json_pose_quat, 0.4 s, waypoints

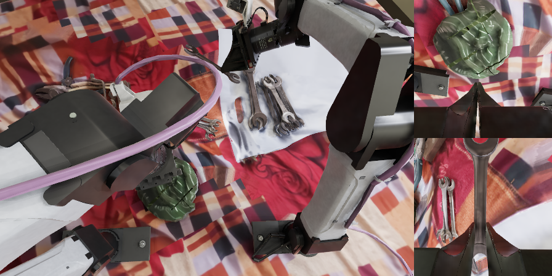R 435 -77 114, 8 85 -51, 79 -37 -49, 13. L 151 74 172, 18 6 -98, 24 -97 -1, 0. Camera 104 -8 584, 27 -3 -96, -4 -100 2
{"right": {"position": [0.435, -0.077, 0.114], "rotation": [0.424, -0.789, -0.367, -0.250], "gripper": 0.013}, "left": {"position": [0.151, 0.074, 0.172], "rotation": [0.018, -0.988, -0.118, -0.093], "gripper": 0.000}}

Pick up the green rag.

{"right": {"position": [0.435, -0.076, 0.114], "gripper": 0.000}, "left": {"position": [0.164, 0.084, 0.150], "rotation": [-0.013, -0.997, 0.005, -0.070], "gripper": 0.046}}
